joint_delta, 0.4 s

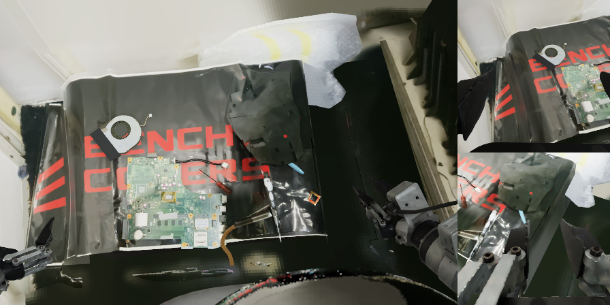R joints -106 70 49 132 7 -29 -32, 321 -229 191, 71 35 -62, 46 -89 2, 29. L joints 121 -64 -70 -135 -34 25 23, 308 339 269, 80 -21 -56, -26 -97 -2, 92. Camera 123 30 1068, 30 -3 -95, -9 -100 0

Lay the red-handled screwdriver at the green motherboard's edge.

R549479404467466496528499
